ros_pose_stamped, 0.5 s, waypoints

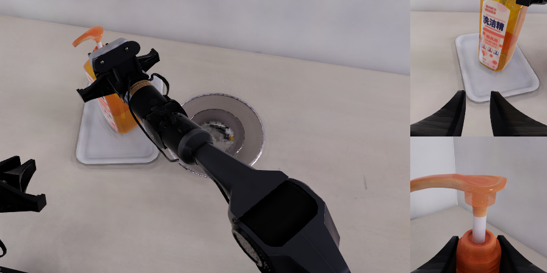R 441 236 229, 64 76 -10, 77 -64 -2, 34. L 193 293 210, 86 -2 -51, -2 -100 0, 24. Camera 18 -56 730, 49 10 -87, 20 -98 0
right_pose: {position: {x: 0.4411, y: 0.2357, z: 0.2291}, orientation: {x: -0.674, y: -0.307, z: -0.605, w: 0.290}}
right_gripper: {position: 0.0343}
left_pose: {position: {x: 0.1929, y: 0.2925, z: 0.2099}, orientation: {x: 0.868, y: -0.009, z: 0.496, w: 0.007}}
left_gripper: {position: 0.0240}

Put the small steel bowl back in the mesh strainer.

right_pose: {position: {x: 0.4397, y: 0.2361, z: 0.2250}, orientation: {x: -0.675, y: -0.317, z: -0.602, w: 0.285}}
right_gripper: {position: 0.0000}
left_pose: {position: {x: 0.1928, y: 0.2934, z: 0.2075}, orientation: {x: 0.867, y: -0.005, z: 0.499, w: 0.009}}
left_gripper: {position: 0.0246}
